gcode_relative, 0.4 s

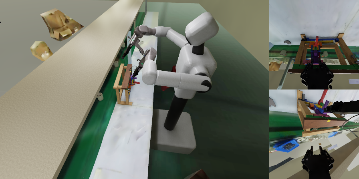R 555 -163 323, 50 50 -71, -32 87 38, 29. L 444 -81 195, 50 -2 -87, -3 100 -4, 24. Camera 303 798 906, 10 -70 -71, -99 -15 0

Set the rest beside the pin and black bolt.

T1 G91 G1 X0.0 Y0.0 Z0.0 A0.0 B0.0 C0.0 S29.8
T2 G91 G1 X0.1 Y-1.7 Z-0.3 A3.4 B0.1 C0.0 S0.0
